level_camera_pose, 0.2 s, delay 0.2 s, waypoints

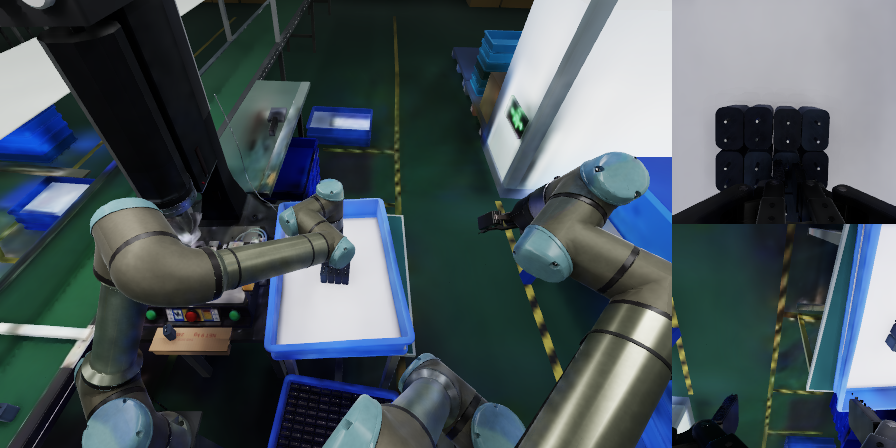R 376 553 485, -2 88 47, -100 -2 1, 88. L -22 889 646, 0 100 -4, -100 0 10, 10. Camera 997, -1 74 67, 100 1 0
R594638371498588547400498501088 L494722411500600496400500510010

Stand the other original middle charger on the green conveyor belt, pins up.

L495722411500600496400500510009
